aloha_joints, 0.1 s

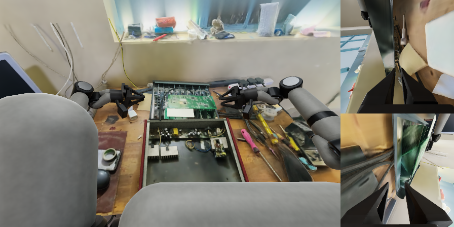R joints -25 40 -7 -81 -75 -79 3, 538 -177 37, 22 86 -46, -1 47 88, 37. L joints -24 29 4 -72 -95 -85 19, 557 191 40, 28 -91 -31, -1 32 -95, 14. Torso joints 445. Base. Camera 65 62 439, 70 0 -72, 0 -100 0
[-0.416, 0.514, 0.077, -1.260, -1.650, -1.488, 0.331, 0.16, -0.431, 0.702, -0.126, -1.405, -1.312, -1.382, 0.050, 0.41, 0.445, 0.000, 0.000, 0.000]

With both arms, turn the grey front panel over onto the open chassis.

[-0.421, 0.527, 0.057, -1.260, -1.628, -1.478, 0.331, 0.17, -0.446, 0.720, -0.170, -1.405, -1.318, -1.360, 0.074, 0.42, 0.444, 0.000, 0.000, 0.000]
